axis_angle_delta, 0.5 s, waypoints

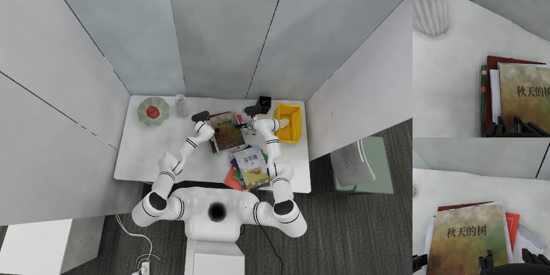R 494 -142 94, 33 27 -91, 29 -94 -18, 52. L 442 22 84, 29 -18 -94, 31 -91 27, 16. Camera 16 49 1310, 30 1 -95, 6 -100 0

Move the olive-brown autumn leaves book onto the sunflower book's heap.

right position: -0.1 -0.2 -0.2; rotation: -0.10 0.74 -0.67 0.4; gripper: 4.9
left position: 0.2 -0.1 0.1; rotation: 0.01 -0.64 -0.76 0.4; gripper: 1.5
